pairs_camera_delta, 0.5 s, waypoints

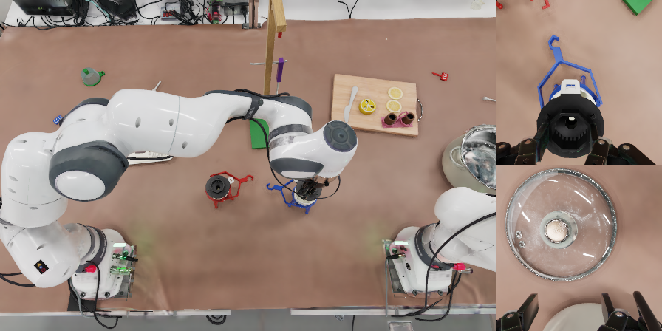R 988 109 878, -3 28 96, -81 56 -19, 70. L 191 68 902, 1 35 94, 65 -71 26, 45. Camera 1045, -1 -36 -93

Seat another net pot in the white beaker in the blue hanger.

R: position x=+47 y=+41 z=+22 rotation rx=-3.3 ry=+2.4 rz=+2.8 | L: position x=+0 y=+0 z=+0 rotation rx=+0.0 ry=-0.1 rz=+0.0 grip=-40
